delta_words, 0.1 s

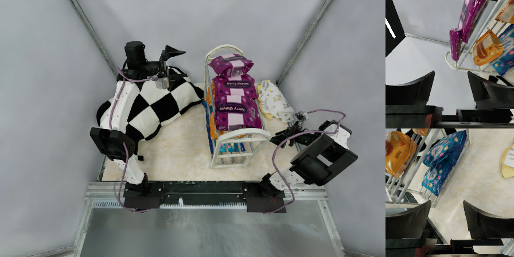R 383 701 347, -69 38 61, 72 46 52, 90. L -56 424 548, 100 5 4, -4 96 -27, 89. Camera 856, -3 87 49, 100 4 0

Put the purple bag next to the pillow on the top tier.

R right 0 tipaway 0 open 1 L left 1 up 2 tipaway 1 open 1
